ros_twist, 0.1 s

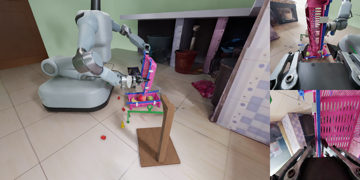R 423 -140 296, 95 30 -10, -28 95 17, 15. L 403 96 354, -6 -92 -38, -99 0 14, 65. Camera 328 -1060 712, -2 87 -49, 100 3 0

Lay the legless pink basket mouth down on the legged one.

right_twist: {linear: {x: 0.004, y: 0.000, z: -0.005}, angular: {x: 0.00, y: 0.00, z: 0.00}}
right_gripper: {position: 0.000}
left_twist: {linear: {x: 0.002, y: -0.001, z: -0.003}, angular: {x: 0.00, y: 0.00, z: 0.00}}
left_gripper: {position: 0.066}
